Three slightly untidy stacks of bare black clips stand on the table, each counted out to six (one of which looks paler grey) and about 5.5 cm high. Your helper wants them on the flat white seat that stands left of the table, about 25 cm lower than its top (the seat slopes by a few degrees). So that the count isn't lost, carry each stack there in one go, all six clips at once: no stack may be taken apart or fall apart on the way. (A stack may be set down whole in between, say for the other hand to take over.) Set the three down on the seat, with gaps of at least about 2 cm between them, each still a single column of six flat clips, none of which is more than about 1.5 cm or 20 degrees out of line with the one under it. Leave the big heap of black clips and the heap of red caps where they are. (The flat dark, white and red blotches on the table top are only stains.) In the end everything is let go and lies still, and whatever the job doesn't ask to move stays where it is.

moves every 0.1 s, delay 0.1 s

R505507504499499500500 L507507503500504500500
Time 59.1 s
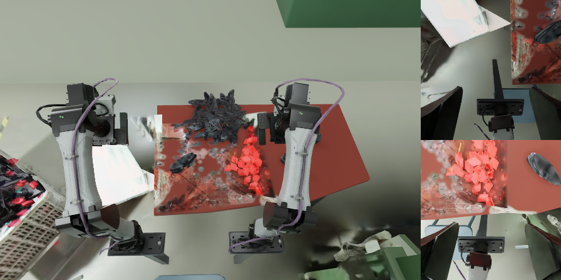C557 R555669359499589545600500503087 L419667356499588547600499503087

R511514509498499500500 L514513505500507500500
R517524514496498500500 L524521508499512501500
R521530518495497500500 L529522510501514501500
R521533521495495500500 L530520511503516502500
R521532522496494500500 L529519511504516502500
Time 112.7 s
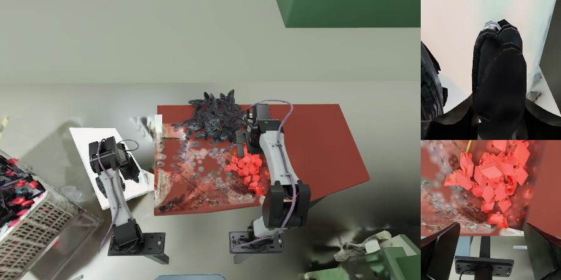C557 R543705367496594533599500512084 L393804385489597523583496555037

L501500500500500500524
L501500500500500500524
L501500500500500500521
L501500499
hold
hold
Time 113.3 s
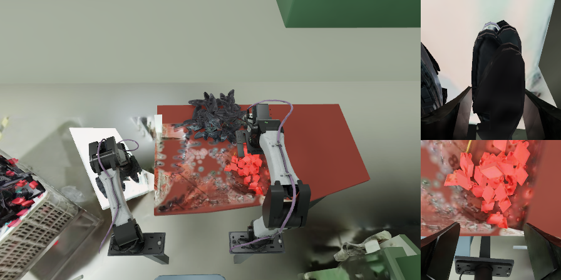C557 R543705367496594533599500512084 L393804384490597523583496555060

hold
L500490498
L500479497
L500465496
L500451496
L497438501
L496435502
L498438497
L501443490
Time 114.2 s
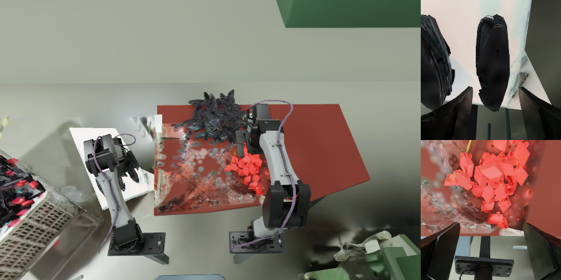C557 R543705367496594533599500512084 L392787387488596526583495555060

L502450486497500499500
L502454485497500499500
L502466486497500499500
L501477487497500499500
L501486488497500499500
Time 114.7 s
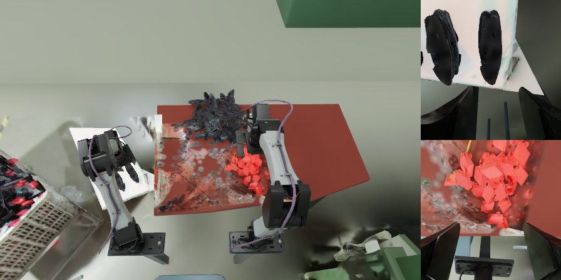C557 R543705367496594533599500512084 L393775386488596526583495555060

L501489489
L500488491
L499488492
L499488494
L499490497
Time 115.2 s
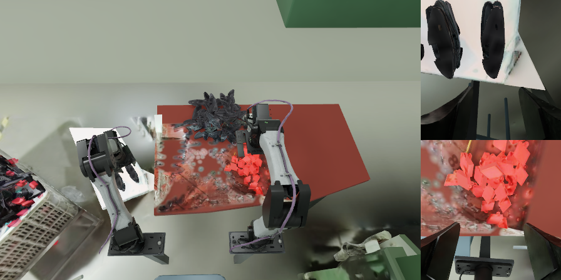C557 R543705367496594533599500512084 L393774384489597523583496556060

L500494499
L501499499
L501502498
L500502499
hold
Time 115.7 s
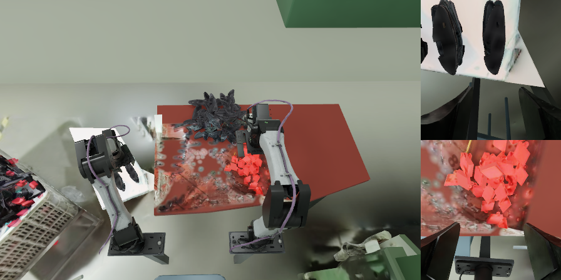C557 R543705367496594533599500512084 L393772383489597524583496555060

hold
hold
hold
hold
hold
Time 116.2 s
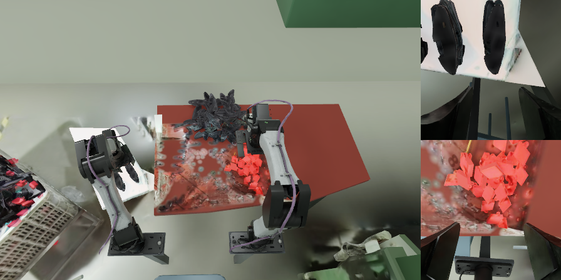C557 R543705367496594533599500512084 L393772383489597524583496555060

hold
hold
hold
hold
hold
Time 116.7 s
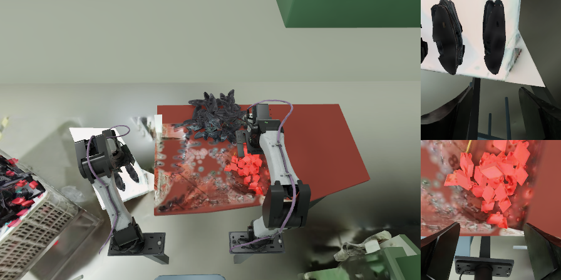C557 R543705367496594533599500512084 L393772383489597524583496555060

done
